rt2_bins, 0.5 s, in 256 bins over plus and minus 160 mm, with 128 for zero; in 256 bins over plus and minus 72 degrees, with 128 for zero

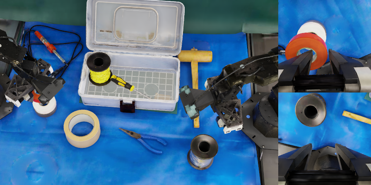R -91 -269 188, 1 0 -100, 94 34 1, 42. L -21 278 111, 1 1 -100, -86 50 0, 24. Camera -643 -97 1200, 52 5 -85, 9 -100 0

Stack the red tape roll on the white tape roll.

0 128 128 128 128 128 128 83 127 128 89 128 128 128 255
